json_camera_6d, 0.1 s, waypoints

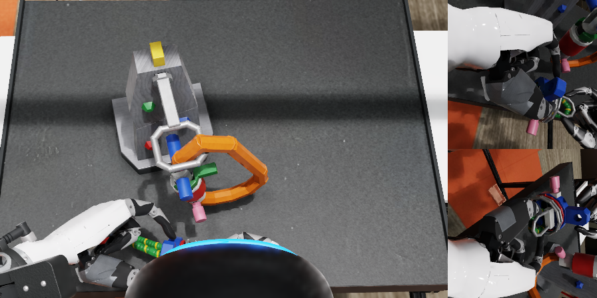R -15 150 784, -98 -8 21, 16 -89 42, 35, tips 5 75 183, -5 128 180, -14 82 116, -32 84 115, -51 89 116. L -69 124 753, 88 33 34, -17 88 -43, 39, tips -3 -70 185, -12 -127 180, -21 -81 116, -38 -83 114, -56 -87 113. Camera 861, 3 -42 -91
{"right": {"position": [-0.015, 0.150, 0.784], "rotation": [-0.151, -0.445, -0.883, 0.159, -0.892, 0.423], "gripper": 0.035, "thumb": [0.005, 0.075, 0.183], "index": [-0.005, 0.128, 0.180], "middle": [-0.014, 0.082, 0.116], "ring": [-0.032, 0.084, 0.115], "little": [-0.051, 0.089, 0.116]}, "left": {"position": [-0.069, 0.124, 0.753], "rotation": [0.449, -0.324, -0.833, -0.168, 0.885, -0.434], "gripper": 0.039, "thumb": [-0.003, -0.070, 0.185], "index": [-0.012, -0.127, 0.180], "middle": [-0.021, -0.081, 0.116], "ring": [-0.038, -0.083, 0.114], "little": [-0.056, -0.087, 0.113]}}

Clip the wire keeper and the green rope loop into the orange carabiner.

{"right": {"position": [-0.015, 0.150, 0.784], "rotation": [-0.149, -0.446, -0.883, 0.162, -0.892, 0.423], "gripper": 0.010, "thumb": [0.005, 0.074, 0.184], "index": [-0.005, 0.127, 0.180], "middle": [-0.014, 0.082, 0.116], "ring": [-0.032, 0.084, 0.115], "little": [-0.051, 0.089, 0.116]}, "left": {"position": [-0.068, 0.124, 0.753], "rotation": [0.449, -0.323, -0.833, -0.171, 0.884, -0.434], "gripper": 0.000, "thumb": [-0.003, -0.077, 0.183], "index": [-0.012, -0.120, 0.178], "middle": [-0.021, -0.081, 0.116], "ring": [-0.038, -0.083, 0.114], "little": [-0.056, -0.087, 0.113]}}
